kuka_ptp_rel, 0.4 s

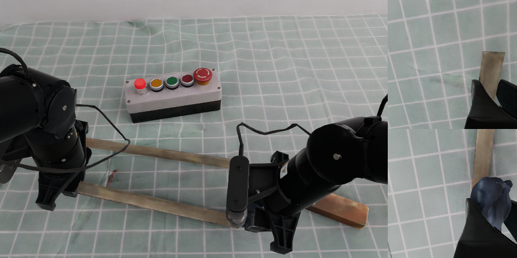R joints 38 91 -48 20 37 -55, 216 -49 48, 4 34 -94, 98 -19 -2, 32. L joints -17 92 -55 11 57 -100, 274 238 60, 1 16 -99, 98 -19 -2, 21. Camera 30 31 517, 60 2 -80, -2 -100 -3

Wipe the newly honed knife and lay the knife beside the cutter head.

R: PTP_REL {A1 -10.46, A2 1.23, A3 -1.73, A4 0.21, A5 0.92, A6 -1.37}
R: GRIP(26.2)
L: PTP_REL {A1 10.74, A2 2.97, A3 -3.97, A4 -6.14, A5 -0.05, A6 24.47}
L: GRIP(0.0)
